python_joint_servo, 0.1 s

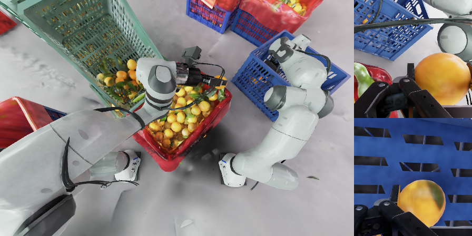R joints -17 55 -10 -62 21 102 15, 674 -613 83, -12 30 -95, 72 68 12, 76. L joints 7 -16 -52 -124 -101 136 -119, 368 -174 480, 8 -95 -31, -69 -28 67, 56. Camera 67 -2 915, 29 3 -96, 3 -100 -2
right.servo_j([-0.304, 0.958, -0.170, -1.088, 0.372, 1.773, 0.269])
right.gripper.move(0.076)
left.servo_j([0.131, -0.275, -0.904, -2.156, -1.761, 2.375, -2.081])
left.gripper.move(0.056)

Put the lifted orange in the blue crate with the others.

right.servo_j([-0.288, 0.843, -0.181, -1.142, 0.355, 1.711, 0.291])
left.gripper.move(0.017)
